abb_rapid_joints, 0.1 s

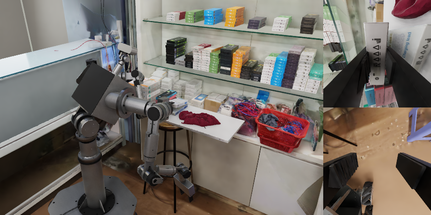R joints 119 -89 -60 -79 12 52 -10, 491 -394 -365, 26 2 -97, 2 -100 -2, 72. L joints -50 112 55 -77 -64 101 -59, 696 32 75, 93 31 -20, -19 -5 -98, 22. Base. Camera -417 -1339 928, 53 72 -44, 80 -60 0
T_ROB_R: MoveAbsJ [118.8,-89.3,-59.7,-78.9,11.9,52.3,-9.9], vmax, fine, tool0;
T_ROB_R: g_MoveTo 71.6;
T_ROB_L: MoveAbsJ [-49.9,111.9,55.4,-77.3,-64.3,100.6,-58.8], vmax, fine, tool0;
T_ROB_L: g_MoveTo 21.9;
Set_base [0.0,0.0,0.0];

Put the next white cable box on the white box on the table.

T_ROB_L: MoveAbsJ [-49.5,111.9,55.8,-76.7,-64.2,100.6,-58.9], vmax, fine, tool0;
T_ROB_L: g_MoveTo 54.3;
Set_base [0.0,-0.1,0.0];
